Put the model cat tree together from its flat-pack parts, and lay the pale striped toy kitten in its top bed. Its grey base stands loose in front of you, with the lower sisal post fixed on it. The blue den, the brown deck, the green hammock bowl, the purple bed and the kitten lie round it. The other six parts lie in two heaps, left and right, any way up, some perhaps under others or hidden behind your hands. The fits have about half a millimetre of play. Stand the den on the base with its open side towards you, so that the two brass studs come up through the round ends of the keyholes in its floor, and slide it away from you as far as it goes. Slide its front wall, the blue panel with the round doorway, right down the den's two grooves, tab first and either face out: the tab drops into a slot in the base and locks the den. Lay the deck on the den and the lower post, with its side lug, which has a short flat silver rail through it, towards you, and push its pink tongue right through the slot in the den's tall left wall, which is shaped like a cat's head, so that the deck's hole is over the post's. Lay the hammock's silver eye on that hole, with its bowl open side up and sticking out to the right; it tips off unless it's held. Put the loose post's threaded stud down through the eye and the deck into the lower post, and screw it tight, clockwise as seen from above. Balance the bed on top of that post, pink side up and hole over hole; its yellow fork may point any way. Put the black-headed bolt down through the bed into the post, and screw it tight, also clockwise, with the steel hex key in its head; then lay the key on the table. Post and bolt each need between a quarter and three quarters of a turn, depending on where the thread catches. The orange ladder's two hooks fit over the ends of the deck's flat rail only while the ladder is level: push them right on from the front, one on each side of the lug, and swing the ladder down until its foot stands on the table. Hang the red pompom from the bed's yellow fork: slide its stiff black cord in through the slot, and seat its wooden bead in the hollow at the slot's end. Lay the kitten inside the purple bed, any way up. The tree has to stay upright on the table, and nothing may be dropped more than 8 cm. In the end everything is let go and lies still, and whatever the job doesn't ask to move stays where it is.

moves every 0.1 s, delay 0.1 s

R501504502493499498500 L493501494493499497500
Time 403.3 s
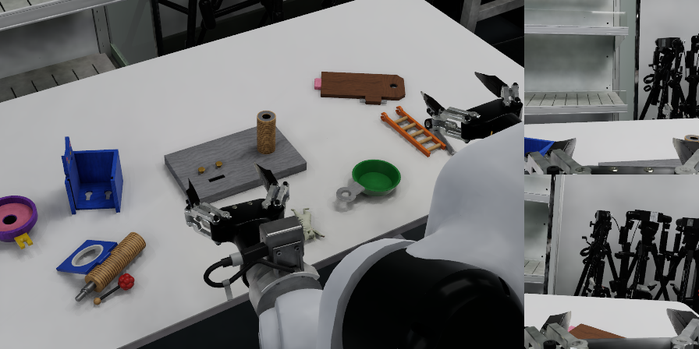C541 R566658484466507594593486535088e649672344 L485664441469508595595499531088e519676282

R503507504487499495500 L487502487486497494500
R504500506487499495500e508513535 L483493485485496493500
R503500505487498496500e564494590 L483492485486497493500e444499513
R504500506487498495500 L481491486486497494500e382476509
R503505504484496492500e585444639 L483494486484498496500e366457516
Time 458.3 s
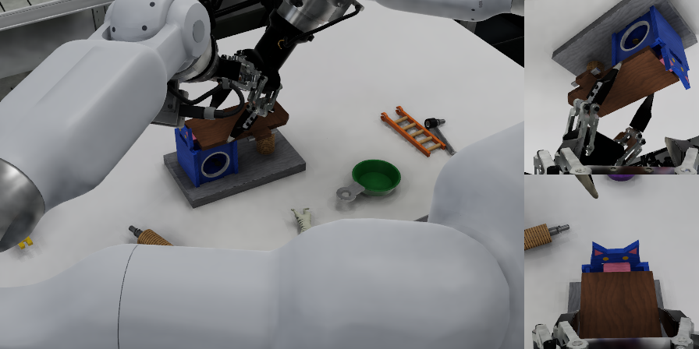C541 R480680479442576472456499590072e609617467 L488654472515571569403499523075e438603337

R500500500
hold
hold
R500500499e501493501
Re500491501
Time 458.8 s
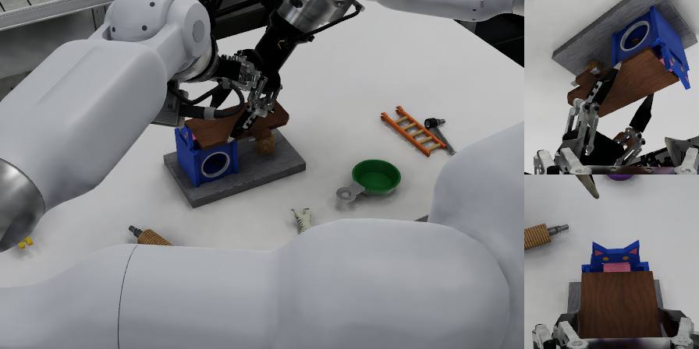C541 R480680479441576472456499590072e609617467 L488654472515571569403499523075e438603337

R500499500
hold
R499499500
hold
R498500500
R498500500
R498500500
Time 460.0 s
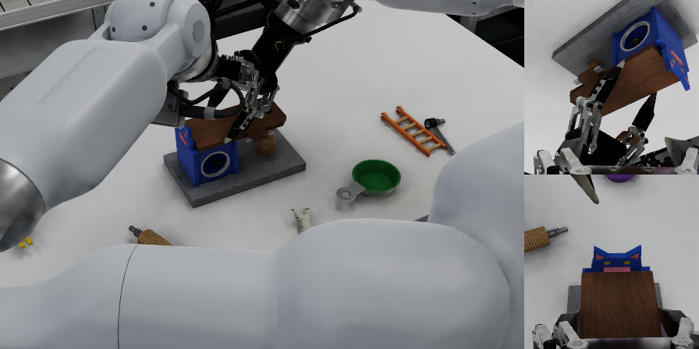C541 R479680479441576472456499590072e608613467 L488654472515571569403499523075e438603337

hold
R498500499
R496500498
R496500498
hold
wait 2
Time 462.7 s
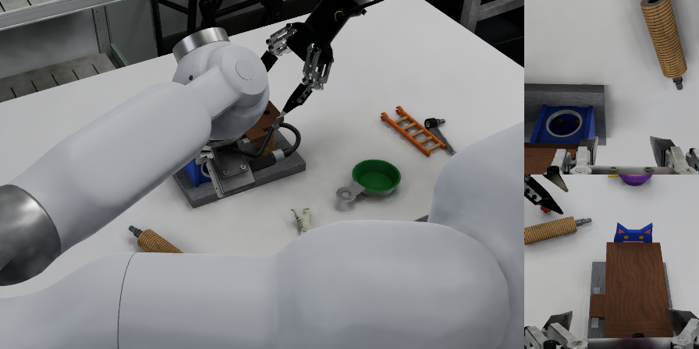C541 R504671481439571465450499586086e630610465 L470677445470583548417501445048e438605335

R557515494496494505500 L491528469493479497500
R556520494496494505500 L493520477495485498500
R554524495496495505500 L494514484497489499500
R554528495496495504500 L497508492498494499500e500487505
R553531496496495504500 L500504497e500481505
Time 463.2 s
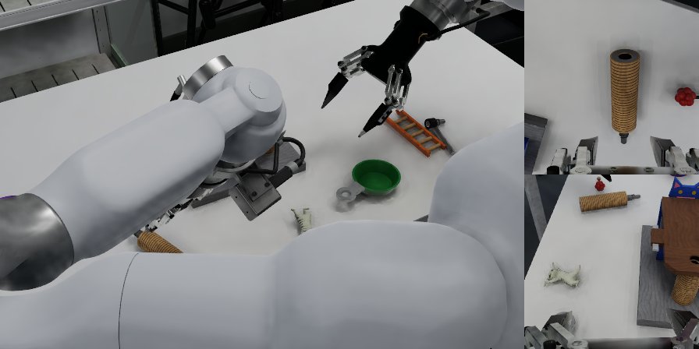C541 R532680478436562454441499580086e649614459 L467686434462587532433499426048e438607338

R546530498496497503500 L498499500
R540528499497498502500
R527519499498498502500
R520514499498499501500 Le500485502
R510507499 Le500485502
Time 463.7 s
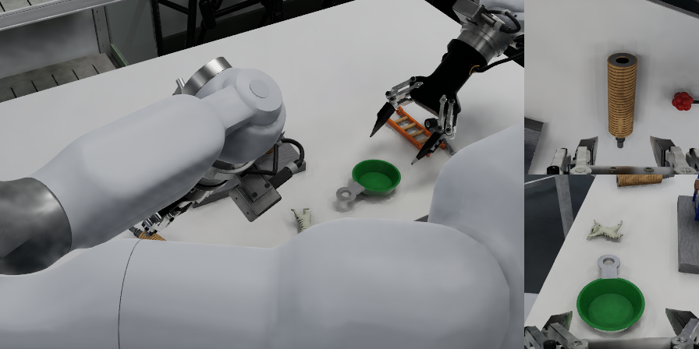C541 R549691477436556448437499577086e655618455 L467686435462587532433499425048e438602339

R506504500
R502501500
R502501500
hold
hold
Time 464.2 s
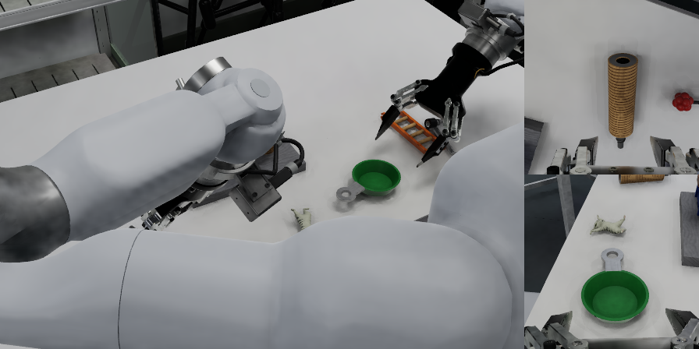C541 R550692477436556448437500578086e655618455 L466686435462587532433498425048e438600340

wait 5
R492505492 L503514498
R484510486 L505529497
R481511481500499500500 L505536494
R481512482 L498532498
R483513484 L493529504e501503507
R490509489 L493518503e501497506
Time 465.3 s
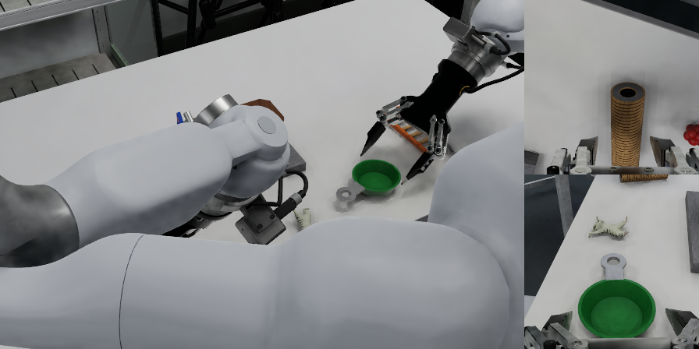C541 R542697471435556448437499578086e654620455 L468700435463587533433499426048e439604342

R494504494 L494508501
R495503497 L495504502
R496502497500499500460 L497503502501500500460
R498501497500499500460 L498502501500500500460
R499500499500500500460 L498501499500500500463
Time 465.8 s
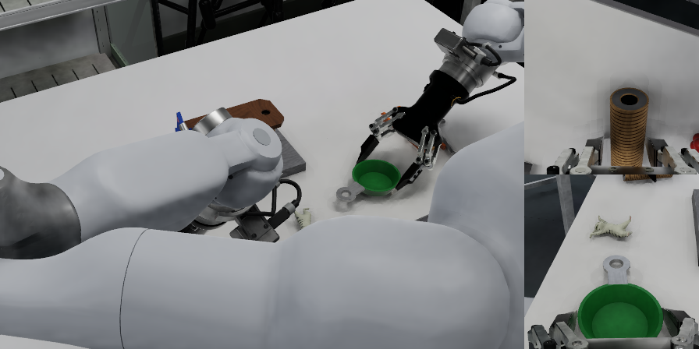C541 R541699469436556448436499577075e653621456 L466703436462587533433499426030e439604344

R499500500500500500460 L498501499500500501472
R499500500500500500460 L498501499500500501472
R499500500501500500460 L499501499500500500472
R499495500 L499496499
R500490500 L499491499
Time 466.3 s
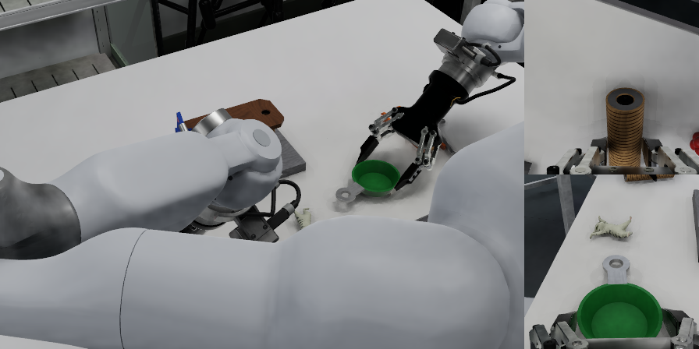C541 R541699469436556448436499577075e653620456 L466702435462587533433499426030e439602344

R499476500 L499476500e500483497
R498465500 L499465500e500477496
R497474500 L498474502
R498490499 L498491501
hold
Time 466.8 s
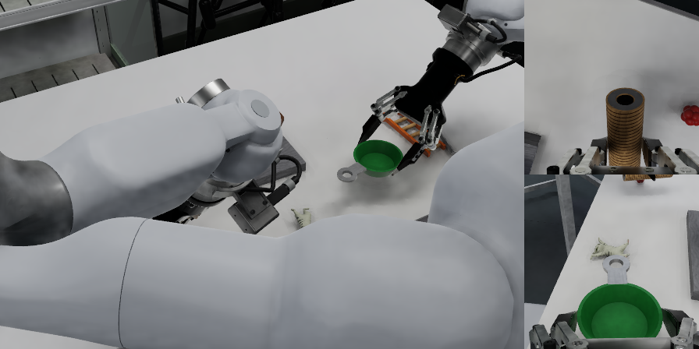C541 R540689469436557448436499577075e655617455 L466693436462586533433499426030e439597341

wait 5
R497498503500501500490 L506495502500500492490
R494496506 L513491504501500483490
R489493510500502501490 L515482510504498474490
R486491512500503501490 L518479511504498467490
R486491513500503500490 L516476514506495466490
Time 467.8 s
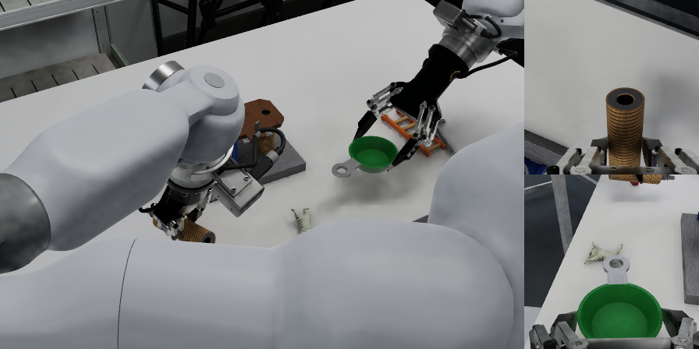C541 R537687472435556449438499579075e654617456 L476688436497594534436524427030e438598331

R485491513500503500490 L514478515506493467490
R485490513500503501490 L516481513506492467490
R486491514500503501490 L514481514506490467490
R485491514500503500490 L513482514506488468490
R485491513500503500490 L512483516506486469490
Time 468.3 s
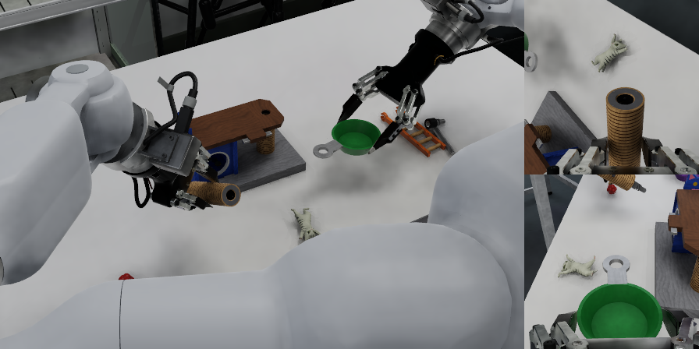C541 R531683478433556452442500582075e649617458 L487676444545576547475561425030e438602319

R485490513501503500490 L512484517506484469490e502518486
R486491514501504500490 L512484518505483470490e503519487
R485490513500503501490 L512485519504481471490
R485491513500503501490 L511485520504479472490
R486491513 L513485520503478473490
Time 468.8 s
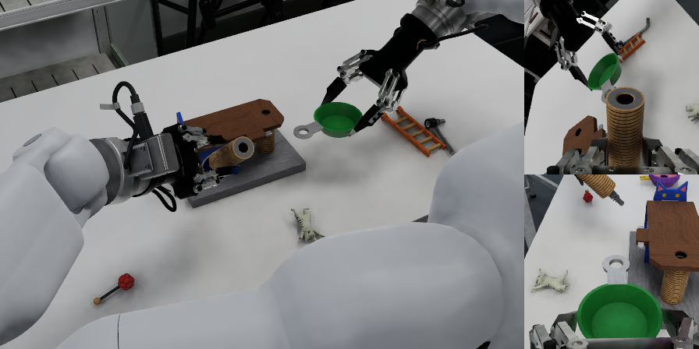C541 R524679483430556456446500584075e645617461 L493665455557541571535567434030e439609314

R486490513500503500490 L513485522502477474490
R486490513500504500490 L514484524501476476490
R485490513500503501490 L515485524499475477490
R485490513500503501490 L516483526498475478490
R486491513500503500490 L516482527497474479490
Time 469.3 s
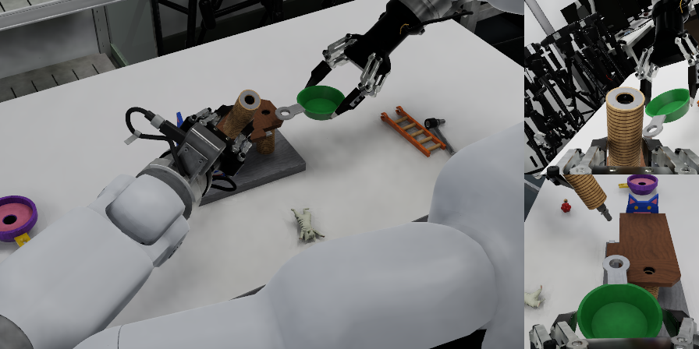C541 R517675489428556459451500587075e640616463 L494657468529521593585540465030e440617319

R486491514500503500490 L516481529496473481490e504534545
R485492514500503500490 L517481530494473483490e510541559
R489498510 L515479532492473484490
R492503507501502501490 L514478533491473485490
R496507504 L511478535490472487490
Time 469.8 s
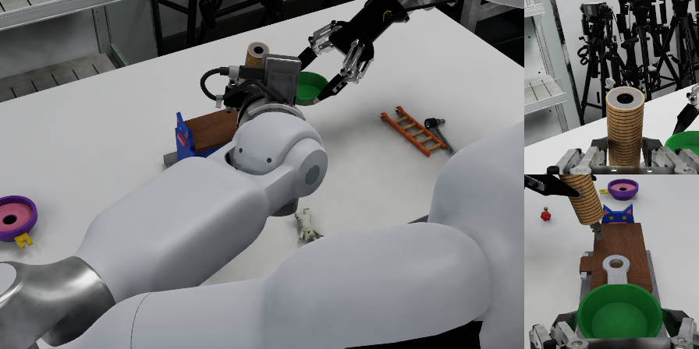C541 R512673495426557463455500589075e635616464 L497650483484533593599511513030e447631348

R498509501 L508479537488471488490
R499509501e496499501 L506490529491479491490
R499508501e496498501 L503503521495487494490e520481541
R499505501 L497513509497493497490e502479516
R498502501 L497506505
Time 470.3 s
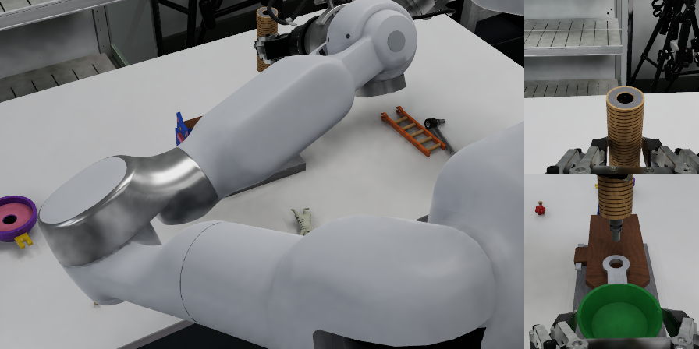C541 R512677495426557463455499589075e634616464 L499649494462549579590501543030e462635379

R498501501 L499505501
L498502501
hold
hold
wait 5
R500502500 L500505499
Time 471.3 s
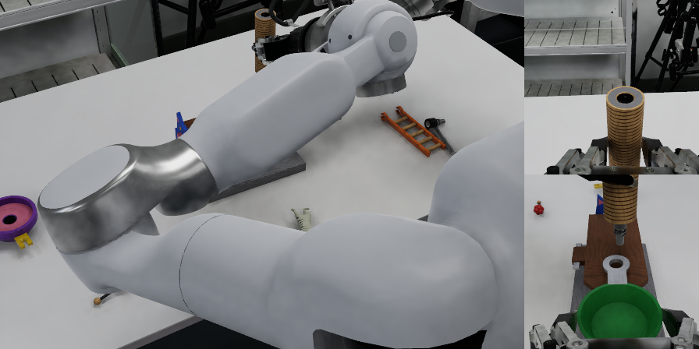C541 R511677495426556463455499589075e634616464 L499650494462549578590501543030e462633380

R500503500 L501511499
R501504499 L501514499498500500490
R501503500 L501512499e497492500
R501503500499501500490 L502509499e496489501
L500503500
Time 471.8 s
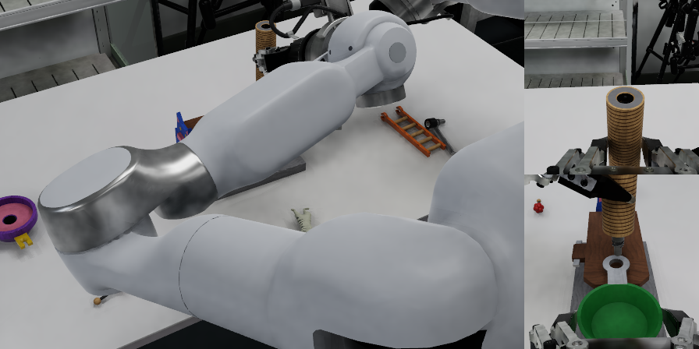C541 R511679495426556463455499589075e634617464 L499655494462550578590502543030e461632380

R501502500 L500504500
R501502500 L500506499
R501502500 L500508499e496492500
R501502500 L500507499499500499490e496488501
hold
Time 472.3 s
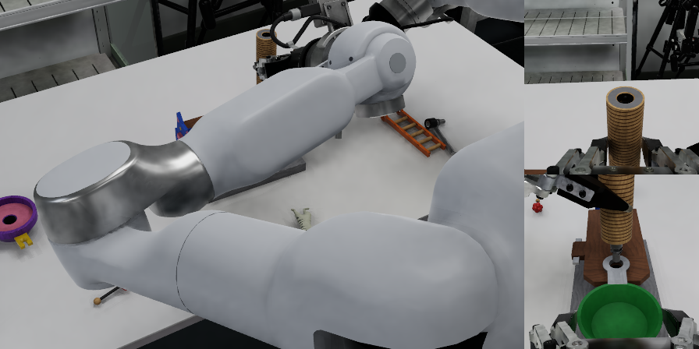C541 R511680495426556463456500590075e634617464 L499659493462551577590501543030e460630380

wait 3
R501500501
R502500501
R502500501
hold
hold
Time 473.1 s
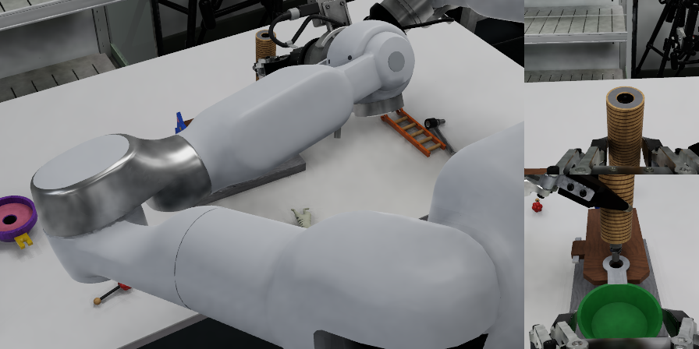C541 R512680495426556463456500590075e634617464 L499659493462551577590501543030e460629380

hold
L500506500
L500512500
L499511500
L499510499
L499509500e498495500
L499511499e497493500
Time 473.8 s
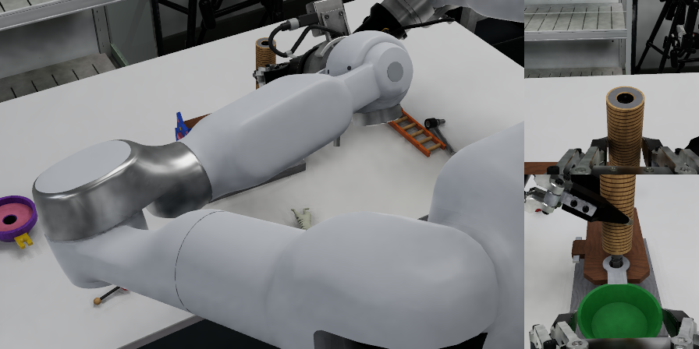C541 R512680495426556463456500590075e634617464 L499663493462551577590501543030e460630379

L498505500
L499505500
L499506500
L500507500
L499508500e499495501
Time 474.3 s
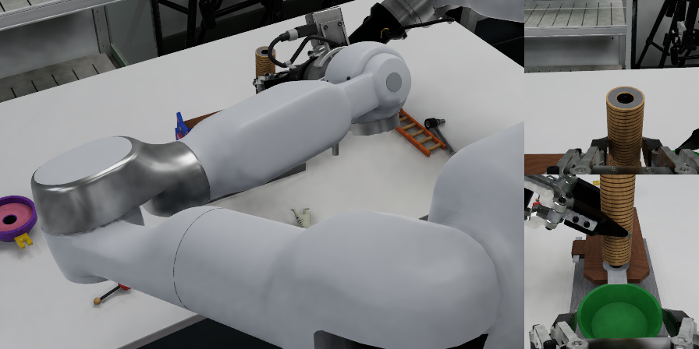C541 R512680495426556463456500590075e634617464 L499666494462551577590501543030e459628380

L499505500e499494501
L500505499
L500505498
L500503498
L500503499
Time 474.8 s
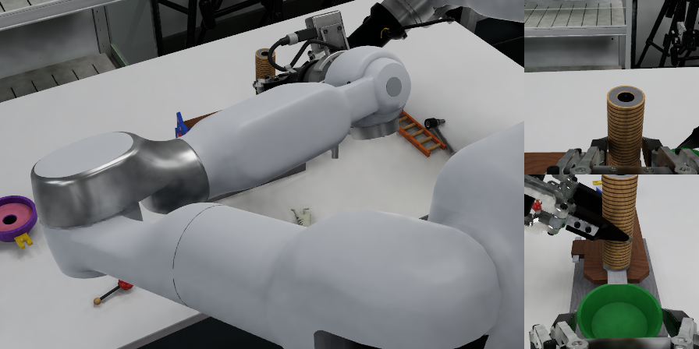C541 R512680495426556463456500590075e634617464 L499667494462551578590501543030e458627379

L500503499
L500503499
L500503499
L500503499
L500502499
L500502499
L500502499
L500501499
L500501499
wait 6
L500502499502500500490
L500502499503500500490
L501502499502508500490
L501502500501515500490
L501502500500517500490
L501502500500517500490
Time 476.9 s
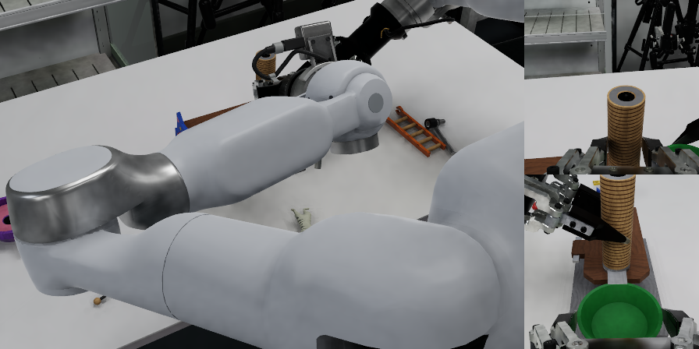C541 R512680495426556463456500590075e634617464 L499667494475548584596500528030e453625371

L501502499500518500490
L501502499500518500490
L501502499499518500490
L501502499499518501490
L501502499500518501490
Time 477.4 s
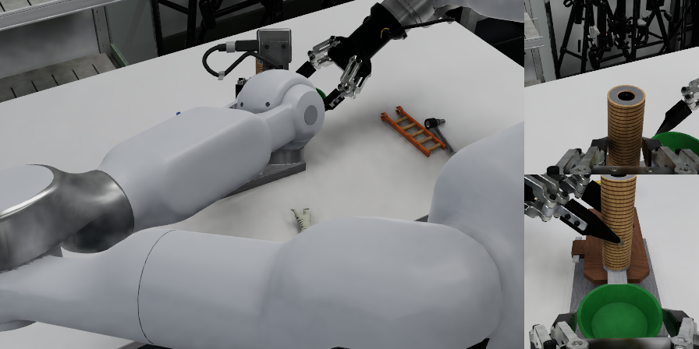C541 R512680495426556463456500590075e634617464 L501667495504548588600500496030e445619358

L501502499500517501490
L501502499499517501490
L501502499499518501490
L500502499499518500490e497496492
L500502499499518500490e499498496
